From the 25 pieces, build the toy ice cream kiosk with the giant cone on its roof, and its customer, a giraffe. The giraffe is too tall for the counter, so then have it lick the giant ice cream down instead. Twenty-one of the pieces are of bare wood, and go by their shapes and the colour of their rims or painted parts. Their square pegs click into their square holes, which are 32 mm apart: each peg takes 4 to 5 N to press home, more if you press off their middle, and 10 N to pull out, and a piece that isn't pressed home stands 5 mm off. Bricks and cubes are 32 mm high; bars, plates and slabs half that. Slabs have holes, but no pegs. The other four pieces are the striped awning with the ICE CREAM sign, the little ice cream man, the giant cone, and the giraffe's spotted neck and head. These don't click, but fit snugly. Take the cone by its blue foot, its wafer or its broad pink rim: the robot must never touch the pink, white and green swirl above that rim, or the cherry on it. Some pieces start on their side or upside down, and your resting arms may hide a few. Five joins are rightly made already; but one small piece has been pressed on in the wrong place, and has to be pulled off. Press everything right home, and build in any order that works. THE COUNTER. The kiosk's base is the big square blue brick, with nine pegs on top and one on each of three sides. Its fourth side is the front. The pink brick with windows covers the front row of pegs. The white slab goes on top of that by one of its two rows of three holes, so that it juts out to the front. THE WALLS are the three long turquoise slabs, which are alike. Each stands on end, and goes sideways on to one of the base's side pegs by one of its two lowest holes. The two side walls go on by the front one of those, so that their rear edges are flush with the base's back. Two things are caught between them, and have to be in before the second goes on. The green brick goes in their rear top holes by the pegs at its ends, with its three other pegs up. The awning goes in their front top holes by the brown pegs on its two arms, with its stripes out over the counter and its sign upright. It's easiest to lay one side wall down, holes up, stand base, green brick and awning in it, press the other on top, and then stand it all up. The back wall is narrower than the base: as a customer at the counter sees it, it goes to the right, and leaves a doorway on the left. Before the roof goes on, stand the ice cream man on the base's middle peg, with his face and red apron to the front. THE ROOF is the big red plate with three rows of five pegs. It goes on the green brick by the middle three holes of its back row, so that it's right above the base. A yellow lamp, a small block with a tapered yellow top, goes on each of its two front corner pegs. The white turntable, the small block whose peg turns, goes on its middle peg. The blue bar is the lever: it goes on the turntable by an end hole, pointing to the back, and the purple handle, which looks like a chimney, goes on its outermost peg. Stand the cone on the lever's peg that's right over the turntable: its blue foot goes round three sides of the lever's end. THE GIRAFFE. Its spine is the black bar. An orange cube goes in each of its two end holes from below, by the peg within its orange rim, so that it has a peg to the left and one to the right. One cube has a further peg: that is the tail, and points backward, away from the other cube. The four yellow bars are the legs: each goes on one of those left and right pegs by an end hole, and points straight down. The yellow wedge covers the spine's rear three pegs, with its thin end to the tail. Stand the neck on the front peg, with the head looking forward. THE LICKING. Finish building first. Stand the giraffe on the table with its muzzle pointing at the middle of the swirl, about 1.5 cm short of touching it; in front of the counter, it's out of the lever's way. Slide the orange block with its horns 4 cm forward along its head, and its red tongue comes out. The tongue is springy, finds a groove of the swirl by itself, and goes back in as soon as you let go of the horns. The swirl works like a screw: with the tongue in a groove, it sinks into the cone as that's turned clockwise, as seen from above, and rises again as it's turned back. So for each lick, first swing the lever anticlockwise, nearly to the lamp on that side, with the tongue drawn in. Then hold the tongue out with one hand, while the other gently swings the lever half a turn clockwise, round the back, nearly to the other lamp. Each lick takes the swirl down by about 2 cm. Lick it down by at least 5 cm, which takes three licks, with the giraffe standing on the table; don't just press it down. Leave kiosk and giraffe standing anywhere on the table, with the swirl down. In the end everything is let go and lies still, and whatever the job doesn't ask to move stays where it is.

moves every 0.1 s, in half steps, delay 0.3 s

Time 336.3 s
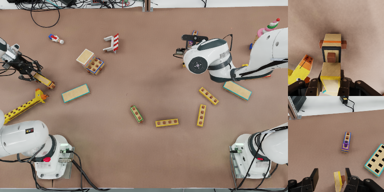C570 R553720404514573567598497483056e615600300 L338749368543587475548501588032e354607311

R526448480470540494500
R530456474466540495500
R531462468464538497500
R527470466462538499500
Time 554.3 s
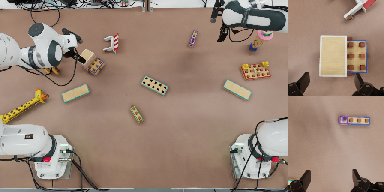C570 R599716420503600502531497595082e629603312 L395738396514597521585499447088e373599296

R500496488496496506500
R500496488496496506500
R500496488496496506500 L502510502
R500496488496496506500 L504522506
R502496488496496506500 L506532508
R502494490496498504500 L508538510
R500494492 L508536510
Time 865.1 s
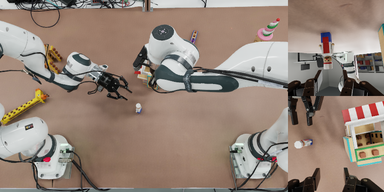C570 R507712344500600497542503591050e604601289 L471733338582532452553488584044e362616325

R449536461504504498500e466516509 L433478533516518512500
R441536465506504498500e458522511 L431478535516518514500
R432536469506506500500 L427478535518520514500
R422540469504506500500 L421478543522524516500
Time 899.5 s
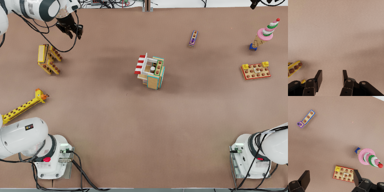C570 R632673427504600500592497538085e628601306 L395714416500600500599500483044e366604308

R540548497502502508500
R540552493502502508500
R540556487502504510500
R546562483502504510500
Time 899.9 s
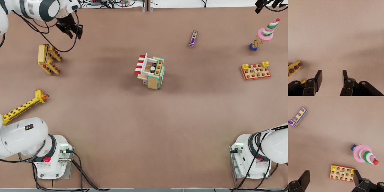C570 R641679426504600500594496534085e629601307 L395714416500600500599500483044e366604308

R534548485502502510500
R534550481502502508500
R532554477502504508500
R538564471502504508500
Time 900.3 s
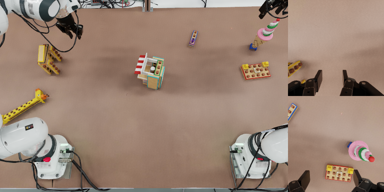C570 R649687424504600499595497530085e631601307 L395714416500600500599500483044e366604308

R526550474502502508500
R525552468504502508500
R525556466504502508500
R527564458504504510500
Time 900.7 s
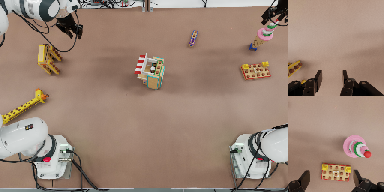C570 R656696421504600499596497527085e632601307 L395714416500600500599500483044e366604308

R519548464504502510500
R517550460504502510500
R515554456504502510500
R515564450504502508500
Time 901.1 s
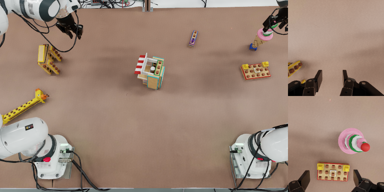C570 R662705417504600498597497523085e633600306 L395714416500600500599500483044e366604308

R509548460504502508500
R507552458504502508500
R507554456506502508500
R509564450506504508500
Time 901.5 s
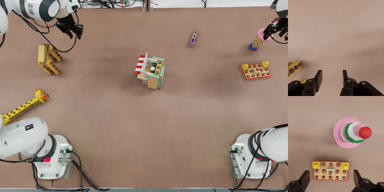C570 R666714411504600498598497521085e634600306 L395714416500600500599500483044e366604308

R505548458506502510500
R501552454504502510500
R501554452504502508500
R501566446504504508500
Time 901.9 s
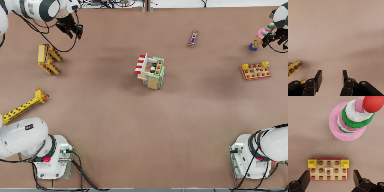C570 R669723405504600498598497518085e634600306 L395714416500600500599500483044e366604308

R499550458504502506500
R501554456504502506500e514498494
R501560456504502506500e512500500
R501566452504502506500
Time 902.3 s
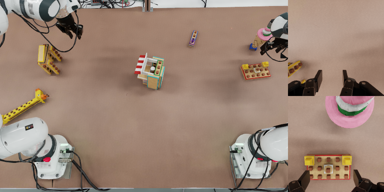C570 R670732399502600498599498516085e635600306 L395714416500600500599500483044e366604308

R501556460504500506500
R497550464
R494544470
R494540472
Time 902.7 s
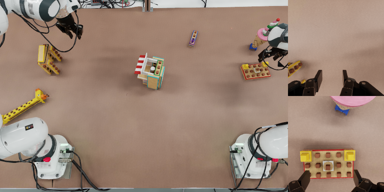C570 R670741392501600499599499514085e636600306 L395714416500600500599500483044e366604308

R496534474
R496528476
R496520480
R496516482
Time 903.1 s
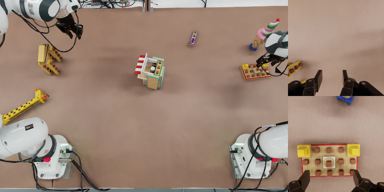C570 R669746388501600499599499515085e636601307 L395714416500600500599500483044e366604308

R494514482
R494512486
R494510484
R492508484
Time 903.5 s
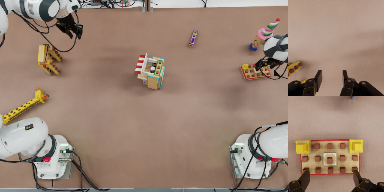C570 R669748385501600499599499515085e636601307 L395714416500600500599500483044e366604308

R494506488
R494502490
R494500494
R496498496
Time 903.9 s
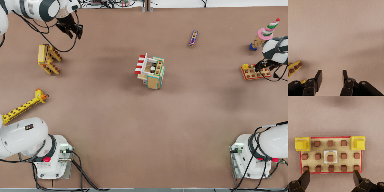C570 R669750383501600498599499515085e636601307 L395714416500600500599500483044e366604308

R496498496
R496498496
R496498496
R496498496
R496498496
R496496496
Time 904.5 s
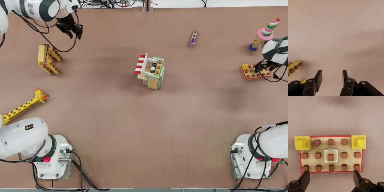C570 R669750383501600499599499515085e636601307 L395714416500600500599500483044e366604308

R496496498
R496496500
R496496500
R498496500
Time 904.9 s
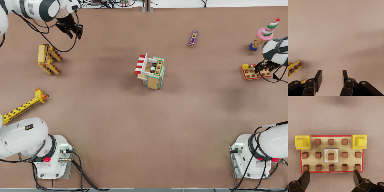C570 R668750382500600500599500515085e636601307 L395714416500600500599500483044e366604308

R498496500
hold
hold
hold
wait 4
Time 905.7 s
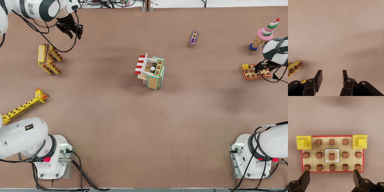C570 R668750382500600500599500515085e636600306 L395714416500600500599500483044e366604308

hold
R500514498
R500528496
R502538496
R506544498
R510546502
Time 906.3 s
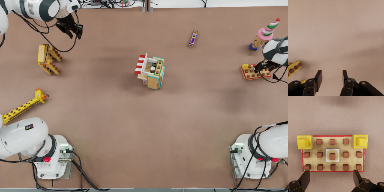C570 R667750382499600500599501515085e636600306 L395714416500600500599500483044e366604308

R512546504
R512544506498500494500
R512540508
R512536508
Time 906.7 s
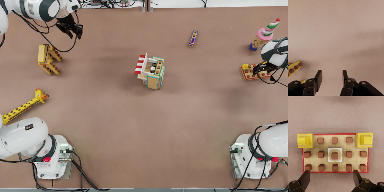C570 R667754381498600501599502515085e636601308 L395714416500600500599500483044e366604308

R510534508
R512530508
R512526510
R512522510
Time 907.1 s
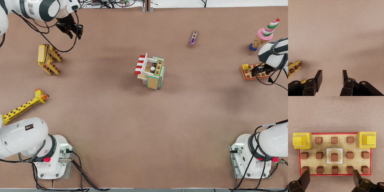C570 R667757381499600501599501515085e636603311 L395714416500600500599500483044e366604308

R512518512
R510518512
R510516512
R510516512
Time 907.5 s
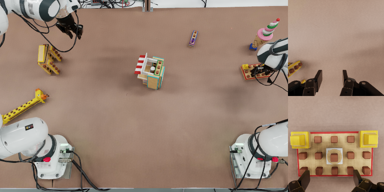C570 R667758380499600501599501515085e635603312 L395714416500600500599500483044e366604308

R512516512
R512516512
R512516512
R510516512
R510516512
R510516510
R508514510
R508514508
R506512508
R506512508
R506512508
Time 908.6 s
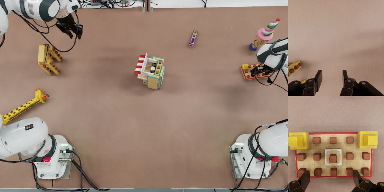C570 R667759381499600501599501515085e635604313 L395714416500600500599500483044e366604308

R506512508
R508512508
R506510508498500498460
R506508506498500498460
R502504504498500500460
R502502502498500500460
R502502502498500500460
